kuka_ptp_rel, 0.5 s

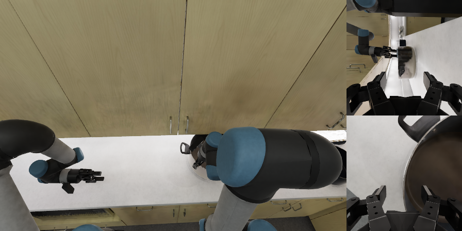R joints -184 -77 144 -163 -84 -48, 383 -156 168, 11 10 -99, 70 -72 0, 58. L joints -149 -43 114 -81 -149 -98, 325 395 142, 0 -100 -8, 0 8 -100, 63. Camera -61 19 1074, 67 -3 -75, -2 -100 2

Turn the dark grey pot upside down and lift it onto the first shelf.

R: PTP_REL {A1 0.02, A2 2.66, A3 0.30, A4 -3.06, A5 -0.01, A6 0.02}
R: GRIP(47.4)
L: GRIP(63.2)
